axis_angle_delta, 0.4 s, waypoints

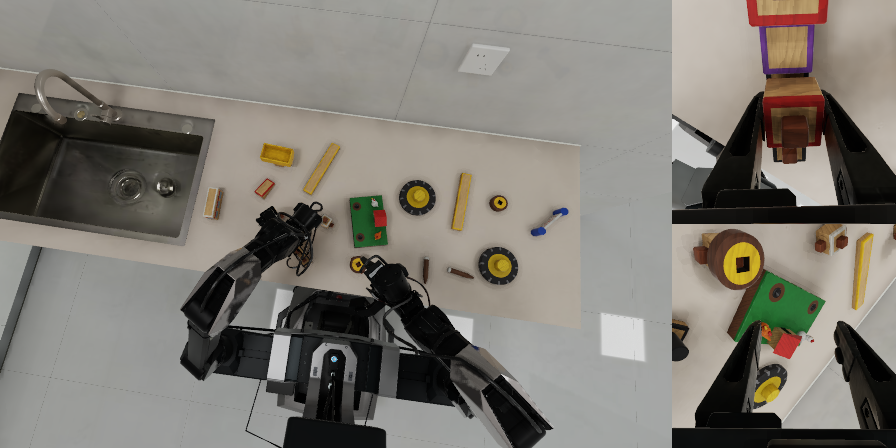R 287 -58 152, 46 45 -77, 50 58 64, 47. L 332 170 85, 13 12 -98, 69 -72 0, 31. Camera 239 20 950, 18 3 -98, 13 -99 -1

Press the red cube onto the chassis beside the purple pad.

right position: 0.0 0.0 0.0; rotation: 0.68 -0.32 0.66 0.1; gripper: 4.8
left position: 0.0 0.2 -0.1; rotation: 0.89 -0.12 0.44 0.2; gripper: 0.0
